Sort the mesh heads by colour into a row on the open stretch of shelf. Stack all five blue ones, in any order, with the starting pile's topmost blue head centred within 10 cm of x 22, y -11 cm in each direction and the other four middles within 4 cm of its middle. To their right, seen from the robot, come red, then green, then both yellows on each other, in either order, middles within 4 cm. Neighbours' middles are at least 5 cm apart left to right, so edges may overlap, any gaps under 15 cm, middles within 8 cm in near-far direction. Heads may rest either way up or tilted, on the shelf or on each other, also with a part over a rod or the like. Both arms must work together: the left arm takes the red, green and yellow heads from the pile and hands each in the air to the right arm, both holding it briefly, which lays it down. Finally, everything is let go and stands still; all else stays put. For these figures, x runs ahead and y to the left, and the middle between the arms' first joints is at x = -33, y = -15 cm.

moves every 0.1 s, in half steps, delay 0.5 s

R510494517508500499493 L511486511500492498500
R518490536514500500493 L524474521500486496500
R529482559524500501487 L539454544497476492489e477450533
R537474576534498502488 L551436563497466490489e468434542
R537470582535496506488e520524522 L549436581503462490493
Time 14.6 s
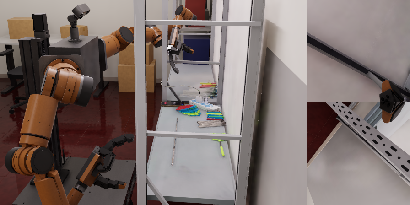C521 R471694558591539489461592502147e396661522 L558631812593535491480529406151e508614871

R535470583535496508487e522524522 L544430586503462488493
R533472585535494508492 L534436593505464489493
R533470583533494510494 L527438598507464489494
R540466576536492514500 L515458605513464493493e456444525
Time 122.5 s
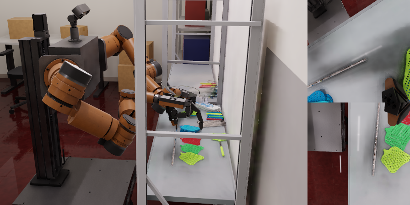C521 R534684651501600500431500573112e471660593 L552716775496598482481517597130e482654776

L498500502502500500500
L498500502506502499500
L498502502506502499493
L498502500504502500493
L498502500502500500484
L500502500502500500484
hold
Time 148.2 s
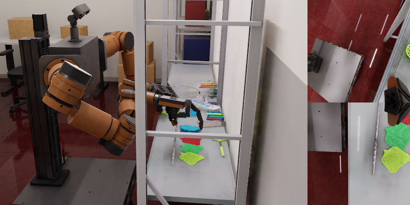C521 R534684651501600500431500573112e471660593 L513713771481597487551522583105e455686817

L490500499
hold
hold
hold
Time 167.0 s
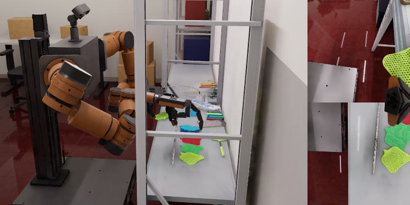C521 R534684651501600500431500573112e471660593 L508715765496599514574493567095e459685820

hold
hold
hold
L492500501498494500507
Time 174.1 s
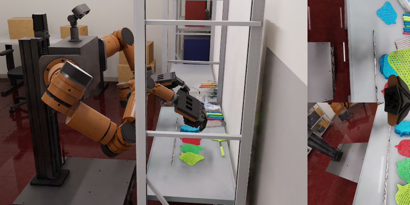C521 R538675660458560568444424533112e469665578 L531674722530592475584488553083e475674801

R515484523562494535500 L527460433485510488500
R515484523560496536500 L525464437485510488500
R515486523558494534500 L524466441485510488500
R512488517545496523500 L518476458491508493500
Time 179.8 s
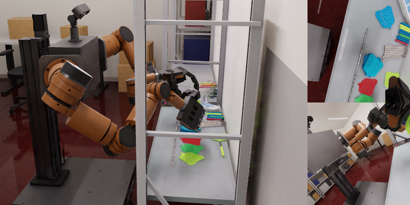C521 R537669671452516586474404503090e472662575 L546670732527594480561499579098e477667788

R493546438442506484500 L528566573501482526500
R492550430442504486500 L526562572501484526500e527498525
R492552426444506486500e480520522 L520544552500488518500e524494519
R492554426446506484500e474530519 L516526534501492510500
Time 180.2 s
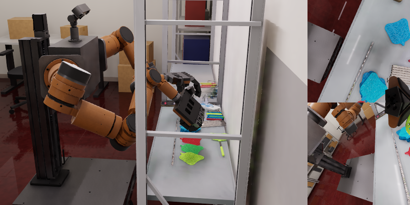C521 R537678660461562568462422550091e477655583 L552685749509599485546509588098e480668792

R488560429448506486500 L508514517501496506500
R490560427448504488500 L502502504
R492568447461504490500
R496574462473504493500e463538510
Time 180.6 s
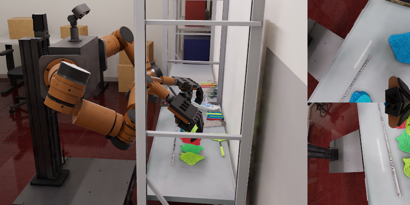C521 R535688644474590534458458580091e476654589 L558698764492599486533516593098e483668796

R496554480486500498500e470530505
R496538496
R498518500
hold
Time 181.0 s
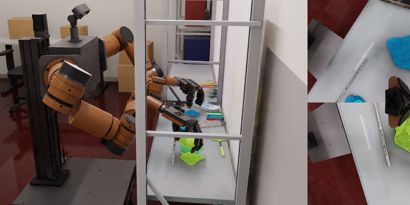C521 R534702630484599500459494591091e471660592 L559700766490598486531517594098e484668797

R500500500500500500523
R500500500500500500523
R500500500500500500505
hold
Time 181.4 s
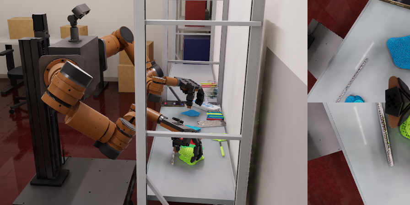C521 R533711627485599493459500591091e467664593 L559700766490598486531517594098e484668797

hold
hold
hold
hold
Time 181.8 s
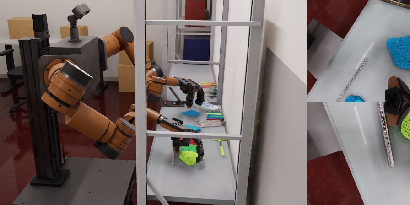C521 R533711627485599493459500591112e467664593 L559700766490598486531517594098e484668797

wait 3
R500480500 L506514501
R500462500 L512530503
R502438518504494498500 L513546507
R504418536506486495500 L513556507502500498500
R506428556507478489500 L507542505
R504442574509470487500e500500504 L500524502
R504450574507470489500e496504502 L500514500
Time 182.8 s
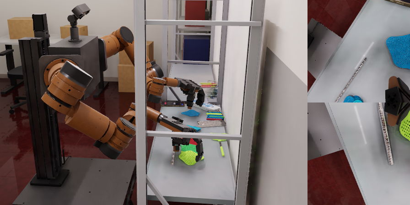C521 R533707627485599493459500591112e468663593 L560703766490598485531517594098e484668797

R504456570509472489500 L500512500
R501468550507478491500 L500506500
R501480530504488496500
R502490516502494498500
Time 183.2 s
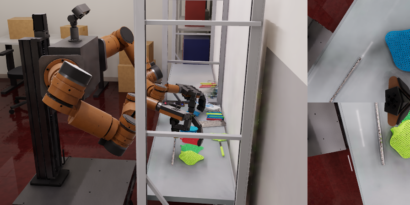C521 R534690641494600496442499581112e471659593 L562712767491599486531516594098e483670798

R500498504
hold
hold
hold
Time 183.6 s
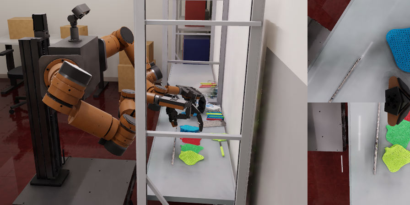C521 R534684651499600500431499573112e472659593 L562713767491599486531516594098e482670798

L488502499500502502500
L476504499498506502500
L466502500498510500500
L458502503500512500500
L456502503500512500500
L454502505500512500500
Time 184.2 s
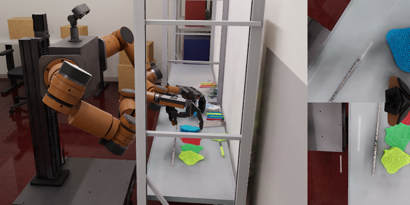C521 R534683651500600501431499572112e472659593 L560713767490599486532516593098e481671800

L454502505500512500500
L454502505500512500500
L454502505500512500500
L454502505500512500500
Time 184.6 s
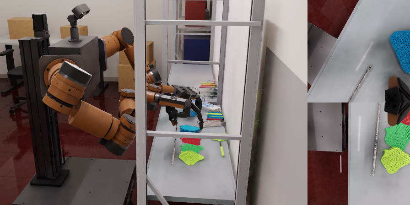C521 R534683651500600501431499572112e472659593 L551713767489598487541517590098e478676807

L454502505500512500500
L454502507500512502500
L453500507500514502500
L454500505500514500500
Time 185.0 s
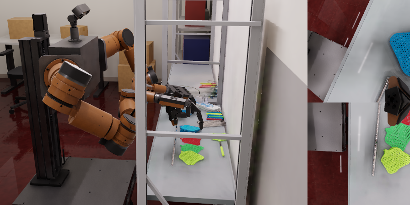C521 R534683651500600501431499572112e472659593 L542713768488598487548517586098e474679813

L454502505502512500500
L454502507502512500500
L456502503500508500500
L456502501500504500500
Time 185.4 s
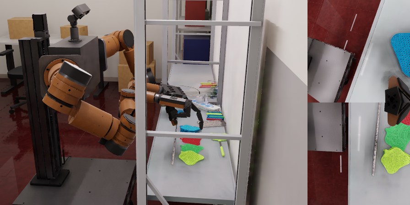C521 R534683651500600501431499572112e472659593 L532713769486598489556517581098e471681820

L466500498
L475500497
L488500499
L496502500
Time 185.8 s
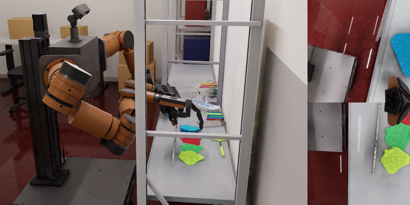C521 R534683651500600501431499572112e472659593 L521714770486599491563516576098e467683825

hold
hold
hold
L494500499500498500500
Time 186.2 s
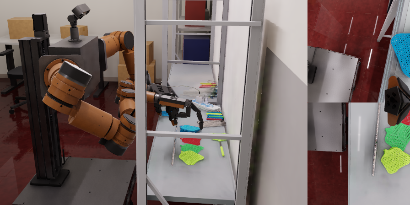C521 R534683651500600501431499572112e472659593 L516714770486599491563516576098e464684825

L486498498500494500500
L484498498500492500500
L482500498500492500500
L482500498498492500500
L484500498498492500500
L484500498500494500500
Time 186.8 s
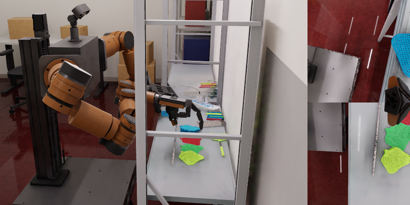C521 R534683651500600501431499572112e472659593 L515713770486599490562516577098e463684824

L486500498500494500500
L494502499e481504490
Le486502498
hold
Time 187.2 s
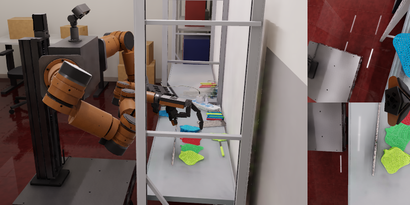C521 R534683651500600501431499572112e472659593 L511713769487598489557517581098e459685820

hold
hold
hold
hold
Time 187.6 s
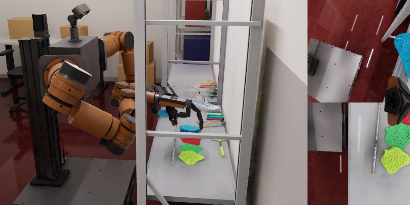C521 R534683651500600501431499572112e472659593 L509714769487598488554517582098e457685818

L496500500
L492500499
L490500499
L490500501
L494500501
hold
L500494500
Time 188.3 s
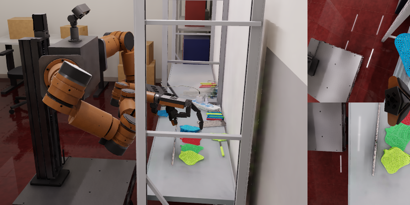C521 R534683651500600501431499572112e472659593 L508714769487598488554517582098e456686818

L502488500
L503492510510510499500e494502515
L500498522516518496500e498504532
L499504526516518496500
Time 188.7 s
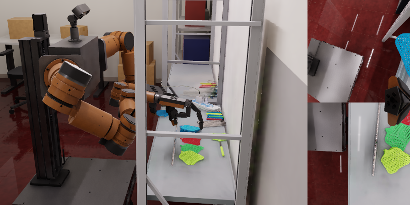C521 R534683651500600501431499572112e472659593 L507713769487598488554517582098e455686818

L501504526520520496500
L501504524518518496500
L500504522516516496500
L501502512508508497500
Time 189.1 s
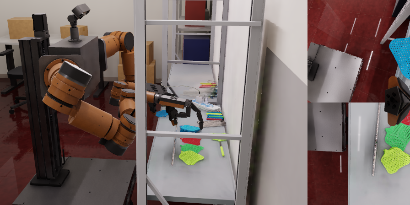C521 R534683651500600501431499572112e472659593 L507712772488599496560511579098e455686821

hold
hold
hold
L500506500502500496500
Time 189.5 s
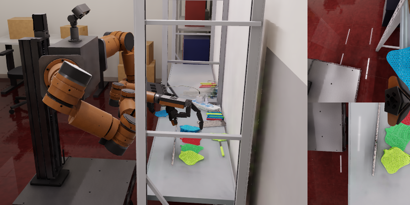C521 R534683651500600501431499572112e472659593 L507713777491599511571498570098e458685828

L500512500503500492500
L498512502503502492500
L498508502503502494500
L500506500
L500506500502500496500
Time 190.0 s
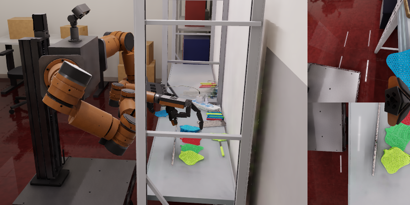C521 R534683651500600501431499572112e472659593 L508714777494599512571496570098e458685830

L500506500
L500506500502500496500
hold
hold
